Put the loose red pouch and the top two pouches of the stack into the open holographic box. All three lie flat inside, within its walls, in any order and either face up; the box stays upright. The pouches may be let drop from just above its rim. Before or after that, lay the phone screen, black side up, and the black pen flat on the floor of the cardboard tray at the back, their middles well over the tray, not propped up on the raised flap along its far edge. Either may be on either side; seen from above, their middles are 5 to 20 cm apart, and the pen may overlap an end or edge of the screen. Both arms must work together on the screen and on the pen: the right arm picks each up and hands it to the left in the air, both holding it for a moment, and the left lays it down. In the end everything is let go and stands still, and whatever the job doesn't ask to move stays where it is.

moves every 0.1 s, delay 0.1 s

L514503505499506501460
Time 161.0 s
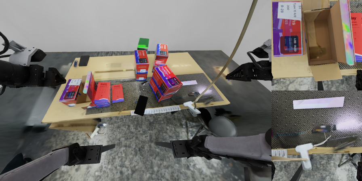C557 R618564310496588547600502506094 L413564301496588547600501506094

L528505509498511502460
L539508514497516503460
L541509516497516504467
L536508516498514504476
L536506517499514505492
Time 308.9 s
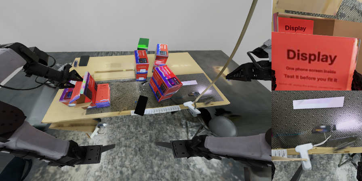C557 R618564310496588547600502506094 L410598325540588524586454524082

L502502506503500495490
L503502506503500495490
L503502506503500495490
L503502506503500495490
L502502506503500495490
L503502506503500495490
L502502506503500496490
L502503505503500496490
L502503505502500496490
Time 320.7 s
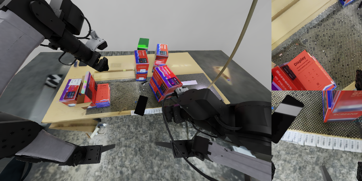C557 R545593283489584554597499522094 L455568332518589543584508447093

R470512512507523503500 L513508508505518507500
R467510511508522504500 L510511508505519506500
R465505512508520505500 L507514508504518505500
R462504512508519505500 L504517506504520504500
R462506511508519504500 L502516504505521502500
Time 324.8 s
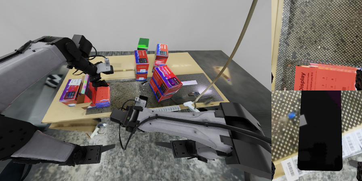C557 R506626289516582554595501470094 L456592329535590525522517404093

R503501499
R502501499
R502501499
hold
hold
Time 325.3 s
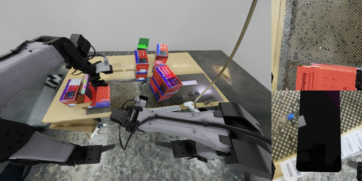C557 R507626290517582555595500470094 L455591329537589526522519404093

hold
R503509501
R504516504
R505520505
R504518505
R500515504500500502500
R497513504
R497514503
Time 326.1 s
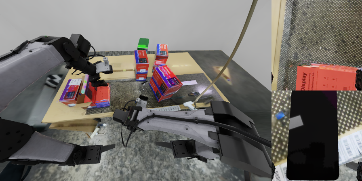C557 R509631291520582554595498469094 L455591329537589526522519404093

R499513502
R498512502
R498512502
R498514502
R499514501
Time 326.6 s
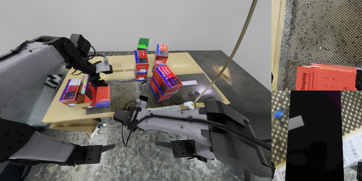C557 R509633291519582554595498469094 L455591329537589526522519404093

R499511501
R499509500
R500509500
R500508499
R501508499
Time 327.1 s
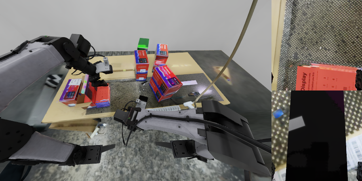C557 R508635292519581555595500469094 L455591329537589526522519404093

R501508499
R501508499
R501507499
R501507499
R501507498
R501507498
R501507498
R501507498
R501507498
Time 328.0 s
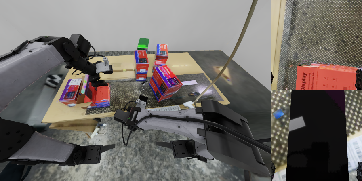C557 R508635292518581555595500469094 L455591329537589526522519404093

R501506497
R501506497
R501506496497500500461 L501501500
R501506496497500500461
R501506495497500500479 L502501500500501500500
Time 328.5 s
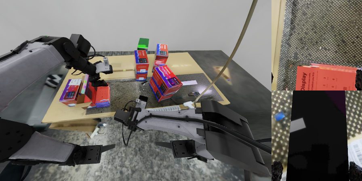C557 R508635293518580557595500470073 L455591329537589526522519404093

R501506495497500501487 L502501500
R501506495497500501487 L503501500
R501506495497501501487 L504502500500502500500
R501506495496501501490 L504502500
R501506494496501501490 L504502500500503500500
